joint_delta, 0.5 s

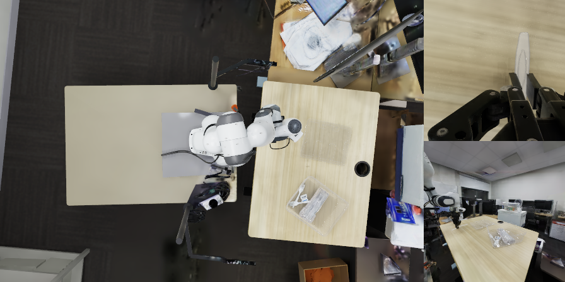R joints 20 -7 -11 -163 -1 157 7, 361 63 30, 1 1 -100, -7 100 1, 14. Camera -66 0 2023, 2 0 -100, 100 -2 2

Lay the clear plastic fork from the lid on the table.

R501531504497500531519486
